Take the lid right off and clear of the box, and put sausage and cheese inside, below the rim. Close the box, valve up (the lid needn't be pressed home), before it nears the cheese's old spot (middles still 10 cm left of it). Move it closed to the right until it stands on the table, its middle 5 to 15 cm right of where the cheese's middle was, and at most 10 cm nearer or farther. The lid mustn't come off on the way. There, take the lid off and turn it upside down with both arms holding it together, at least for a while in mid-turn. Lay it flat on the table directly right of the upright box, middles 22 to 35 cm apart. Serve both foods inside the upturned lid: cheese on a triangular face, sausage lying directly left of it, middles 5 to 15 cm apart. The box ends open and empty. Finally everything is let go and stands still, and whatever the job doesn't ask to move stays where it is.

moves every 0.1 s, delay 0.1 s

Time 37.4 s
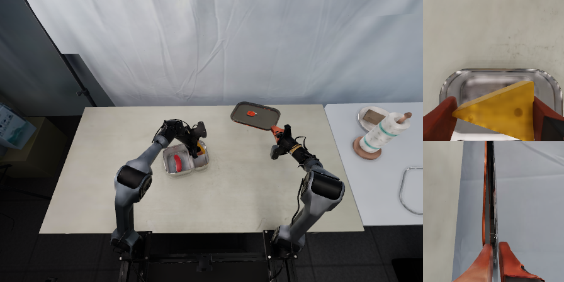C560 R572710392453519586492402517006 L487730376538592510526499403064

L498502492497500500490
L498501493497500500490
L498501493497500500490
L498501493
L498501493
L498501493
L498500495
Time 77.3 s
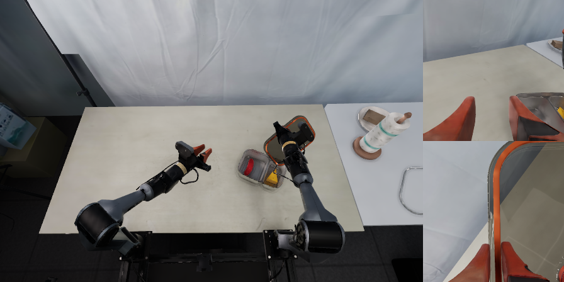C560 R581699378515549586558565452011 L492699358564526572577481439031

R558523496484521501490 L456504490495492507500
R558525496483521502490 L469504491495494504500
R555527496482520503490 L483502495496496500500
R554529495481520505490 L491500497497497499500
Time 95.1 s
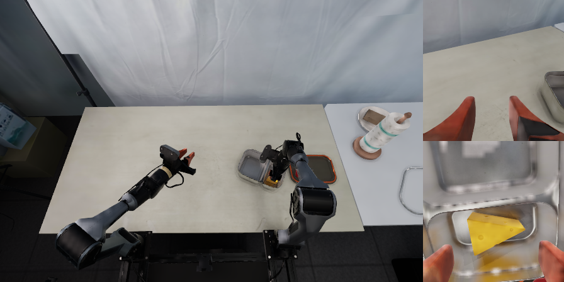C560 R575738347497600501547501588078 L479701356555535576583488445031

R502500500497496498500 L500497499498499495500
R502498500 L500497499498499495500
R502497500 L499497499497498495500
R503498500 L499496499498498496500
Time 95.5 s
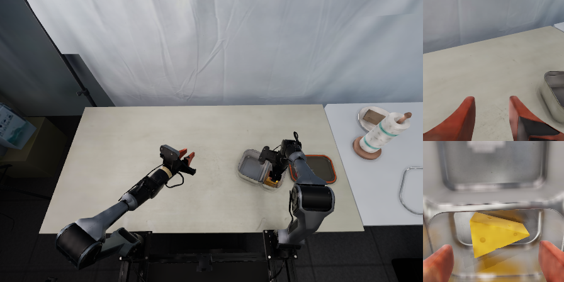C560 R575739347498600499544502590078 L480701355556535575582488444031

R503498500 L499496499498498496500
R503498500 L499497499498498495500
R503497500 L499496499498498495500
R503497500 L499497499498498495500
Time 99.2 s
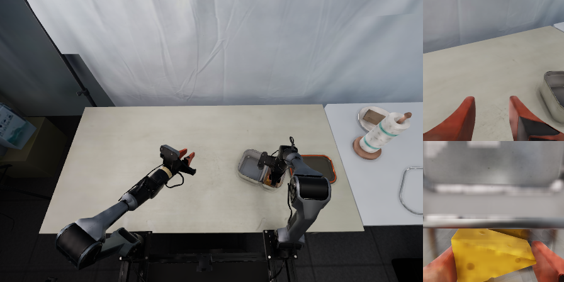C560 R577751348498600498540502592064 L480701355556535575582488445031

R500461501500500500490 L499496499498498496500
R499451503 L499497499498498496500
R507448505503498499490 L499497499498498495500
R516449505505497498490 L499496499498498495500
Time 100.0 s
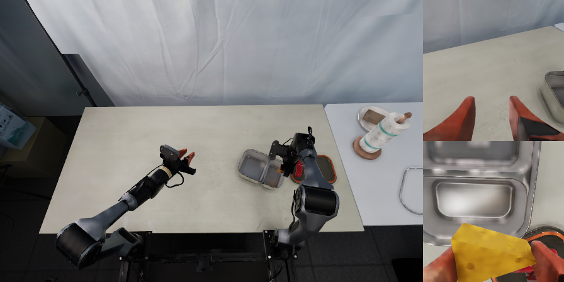C560 R590728352500600506537494593064 L479701356555535576583488445031

R573495508502502495490 L500496499498499495500
R573501507501502496490 L500497499497498495500
R573506506500501496490 L500497499498498495500
R573508507500499496490 L499496499498498495500
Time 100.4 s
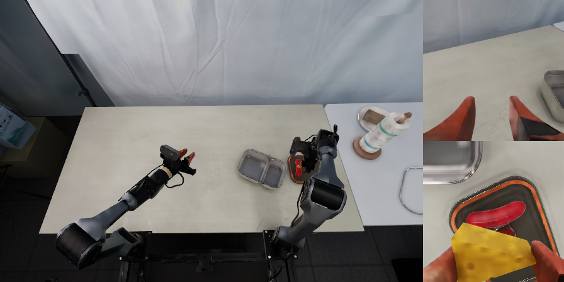C560 R613728356504600508539491591064 L480701356555535575583488445031

R566510505499497496490 L499496499498498496500
R560511504499496496490 L499496499498498496500
R543509502499496497490 L499497499498498496500
R531507500499497498490 L499497499498499496500
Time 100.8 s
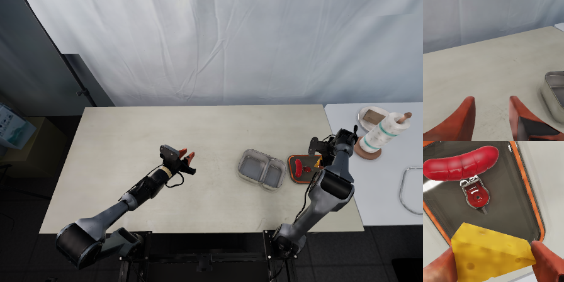C560 R633733358507599508536490593064 L479701356555535576583488445031

R517502499 L500496499498499495500
R510499499 L500497499497498495500
R505497499 L500497499498498495500
R504497498 L499496499498498496500
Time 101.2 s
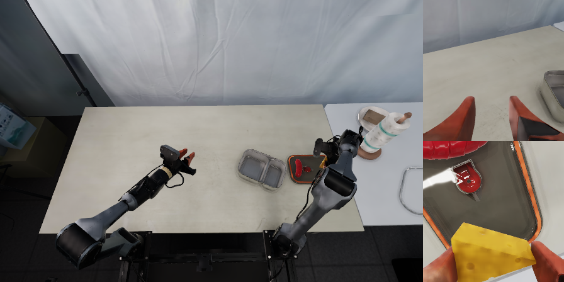C560 R636734358507599508535490593064 L480701356555535575583488445031

R504497498 L499496499498498496500
R504497498 L499497499498498496500
R504497498 L499496499498498496500
R504497498 L499496499498499496500
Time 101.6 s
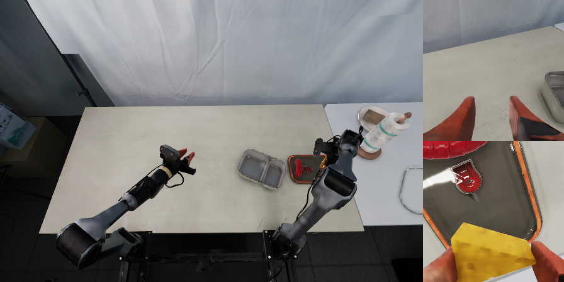C560 R636734358507599508535490593064 L479701356555535576583488445031

R504497498 L500497498498499495500
R503497498 L500497499497498495500
R502498498 L499496499498498496500
L499496499498498495500
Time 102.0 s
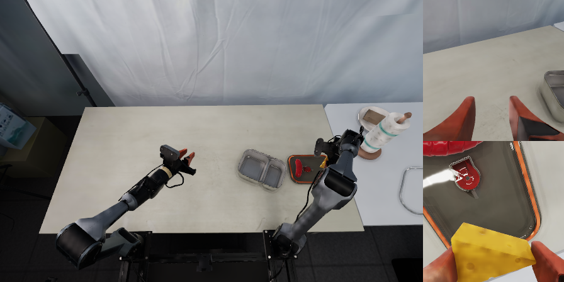C560 R637734358508599508535490593064 L479701356555535575583488445031

L499496499498498496500
L499497499498498496500
R501502499 L499497499498498496500
R501505500 L500496499498499495500
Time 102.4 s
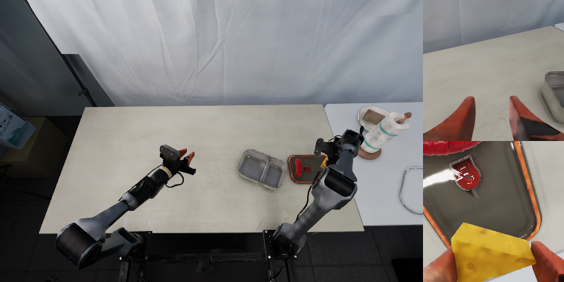C560 R637734358508599508535490593064 L479701356555535576583488445031

R501515500 L500496498498499495500
R501524500 L500497499497498495500
R502532499 L499496499498498496500
R502536499 L499496499498498496500
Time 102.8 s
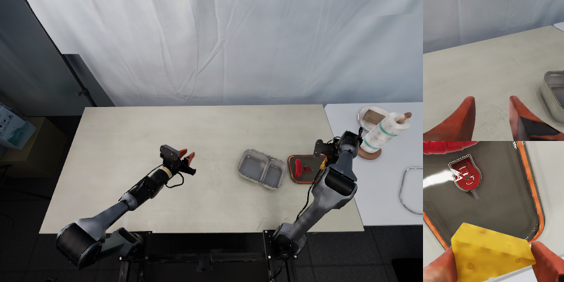C560 R637739358507599507535491593064 L479701356555535575583488445031

R502533499 L499497499498498496500
R501528499 L499496499498498495500
R501521499 L499496499498499495500
R500517499 L500497499498499495500
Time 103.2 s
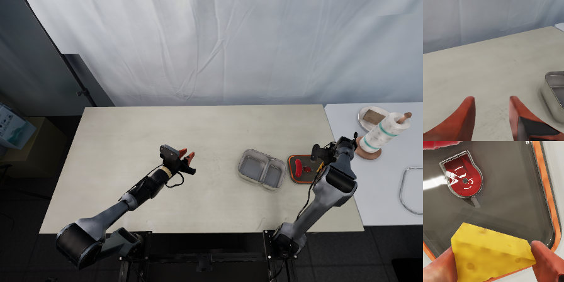C560 R637747357507599507535491593064 L479701356555535576583488445031

R500512499 L500497499498499496500
R500509499 L499496499498498496500
R499507499500500500521 L499496499498498495500
R499506499500500500521 L499496499498498495500
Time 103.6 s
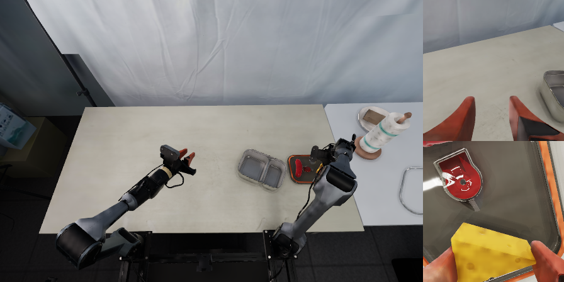C560 R638749357508599507535490593069 L480701355556535575582488444031

R499505499500500500514 L498497500498498495500
R499505499 L498496500498498496500
R499505499 L499496499498498496500
R499504499 L499496499498498496500
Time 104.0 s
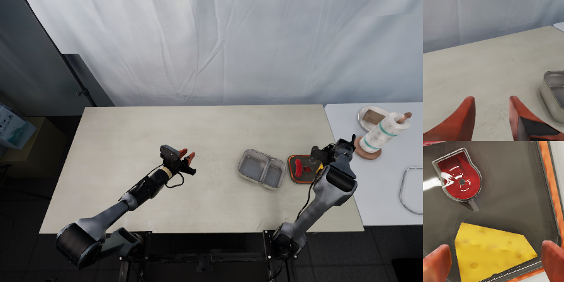C560 R638750357508599508535490593083 L480701355556535575582488445031

R499502499 L499496499498498496500
R499499499 L498497499498498495500
R499496499 L499496499498498495500
R498485498 L499496499498498495500
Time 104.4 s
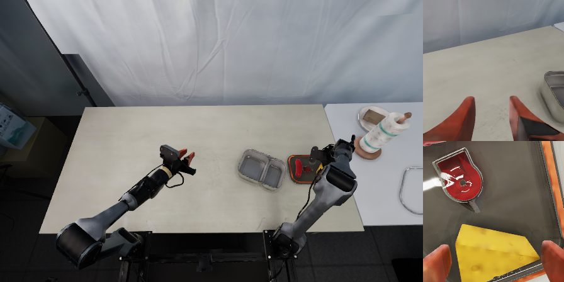C560 R638750357508599508535490593083 L480701356555535575582488445031

R497474498500501499500 L499496499498498496500
R492457497502502498500 L499496499498498496500
R489445498504503497500 L499497499498498496500
R476441496503502498500 L499497499498498495500
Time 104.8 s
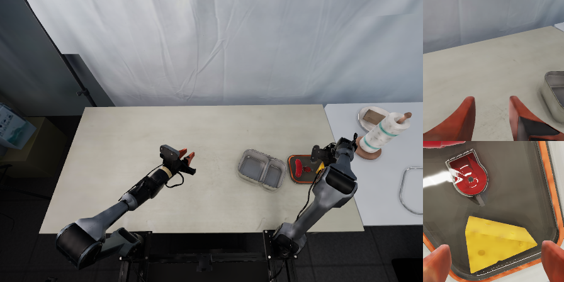C560 R637741356509599508536489593083 L479701356555535576583488445031

R465442493 L499497499498498495500
R457453490500500501500 L500496499498499495500
R454465486498499502500 L500497499498499495500
R462480487497499502500 L499496499498498495500
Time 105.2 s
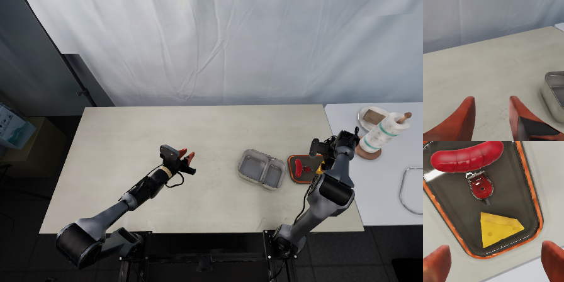C560 R626725354510599510535487593083 L480701356556535575582488445031

R471488489497500502500 L499496499498498496500
R483493493 L499497499498498496500
R491495496 L499497499498498496500
R495496497 L499497499498498496500
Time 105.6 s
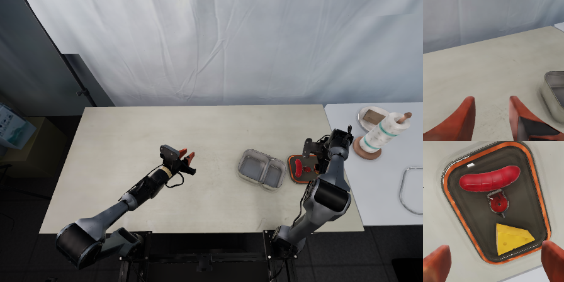C560 R619722352509599508534490594083 L479701356555535575583488445031

R495497498 L499497499498498495500
R495497498 L500497499498499495500
R496496498 L500496499498499495500
R496496498 L499496499498498495500
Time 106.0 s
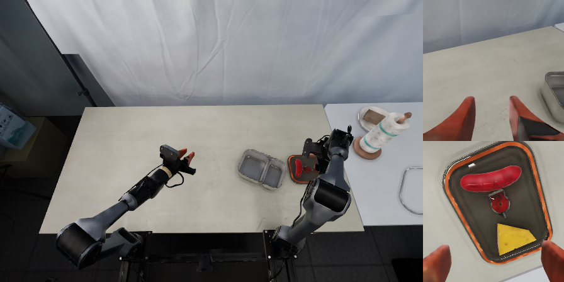C560 R619723352509599507534490593083 L480701356556535575582488445031

R496496498 L499496499498498496500
R496496499 L499496499498498496500
R496496499 L499497499498498496500
R496496499 L499497499498498495500
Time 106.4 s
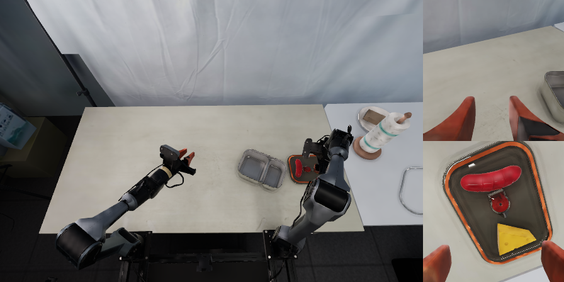C560 R619723352509599507534490593083 L479701356555535575583488445031

R496496499 L499496499498498495500
R496496498 L499496499498499495500
R496496498 L499497499498499496500
R496496499 L500497499498498496500
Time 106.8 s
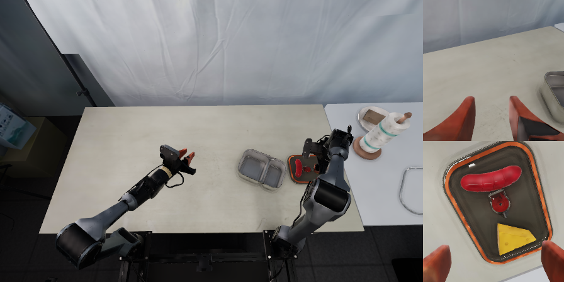C560 R619723352509599507534490593083 L480701355556535575582488444031

R496496499 L499496499498498496500
R496497499 L499496499498498495500
R496496499 L499497499497498495500
R496496498 L499496499497498495500
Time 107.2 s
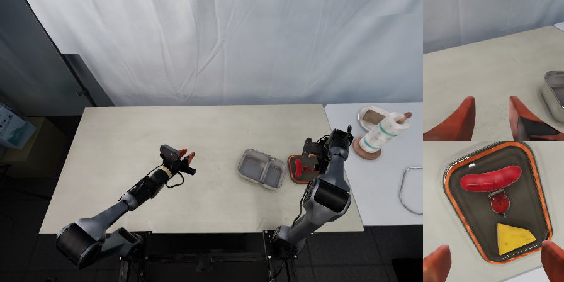C560 R619723352509599507534490593083 L479701356555535575583488445031

R496496498 L499496499498498496500
R496496499 L499497499498498496500
R496497499 L499496499498499496500
R496497499 L499496499498499496500
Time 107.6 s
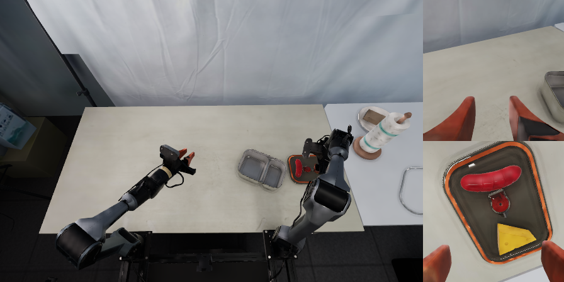C560 R619722352509599507534490593083 L479701356555535575583488445031

done
